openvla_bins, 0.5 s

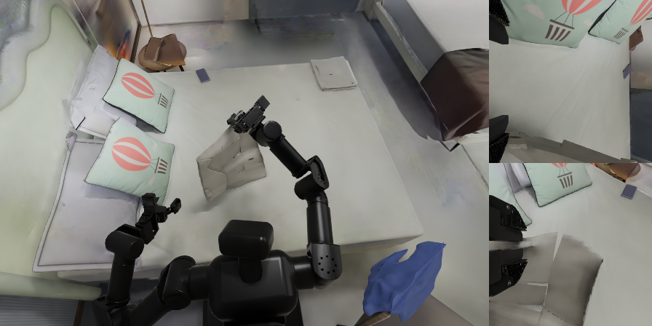R -54 -178 1210, -33 -1 94, 67 70 25, 9. L -364 163 1205, 9 -41 91, 100 4 -8, 82. Camera 1394, -2 -51 -86

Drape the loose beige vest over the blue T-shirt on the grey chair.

104 141 121 170 146 175 0 128 128 128 128 128 128 255
